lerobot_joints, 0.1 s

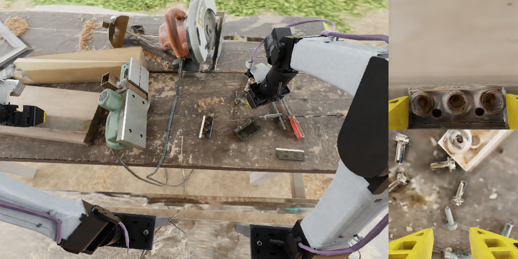R joints 8 117 84 -49 -2 -18, 405 -165 35, 13 6 -99, 44 -90 0, 32. L joints 56 120 89 -45 22 56, 300 571 58, 44 -2 -90, -3 -100 0, 80. Camera 52 3 556, 42 7 -91, 8 -100 -4
{"right_j1.pos": 8.1, "right_j2.pos": 116.9, "right_j3.pos": 83.7, "right_j4.pos": -48.8, "right_j5.pos": -2.5, "right_j6.pos": -17.6, "right_grip.pos": 34, "left_j1.pos": 56.3, "left_j2.pos": 119.9, "left_j3.pos": 89.5, "left_j4.pos": -45.2, "left_j5.pos": 22.1, "left_j6.pos": 55.6, "left_grip.pos": 84}

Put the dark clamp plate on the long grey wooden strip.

{"right_j1.pos": 8.6, "right_j2.pos": 118.1, "right_j3.pos": 82.0, "right_j4.pos": -46.8, "right_j5.pos": -2.4, "right_j6.pos": -18.2, "right_grip.pos": 33, "left_j1.pos": 57.0, "left_j2.pos": 120.2, "left_j3.pos": 87.5, "left_j4.pos": -42.2, "left_j5.pos": 25.9, "left_j6.pos": 57.4, "left_grip.pos": 71}
